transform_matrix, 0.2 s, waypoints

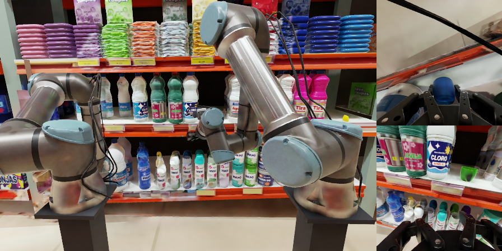R 442 -10 549, 85 13 -50, 21 -97 10, 77. L 582 598 214, 44 -16 -88, 35 94 0, 54. Camera -553 -1 866, 97 5 -25, 4 -100 -2
right matrix: 0.475 0.212 0.854 0.442 0.194 -0.972 0.133 -0.010 0.858 0.103 -0.503 0.549; gripper: 0.077
left matrix: -0.825 0.352 0.442 0.582 0.311 0.936 -0.164 0.598 -0.471 0.002 -0.882 0.214; gripper: 0.054

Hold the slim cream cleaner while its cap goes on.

right matrix: 0.482 0.209 0.851 0.439 0.199 -0.972 0.126 -0.011 0.853 0.108 -0.510 0.538
left matrix: -0.826 0.347 0.445 0.581 0.309 0.938 -0.159 0.597 -0.472 0.006 -0.881 0.215; gripper: 0.014
